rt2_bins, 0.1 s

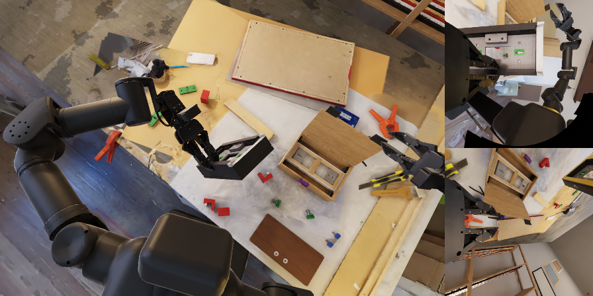R 565 -438 277, 62 54 -57, 70 -5 71, 31. L 307 42 215, -46 -79 -41, -89 41 20, 18. Camera 158 -38 957, 27 9 -96, 36 -93 1

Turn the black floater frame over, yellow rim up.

0 128 128 128 128 128 128 184 128 125 130 122 129 132 255
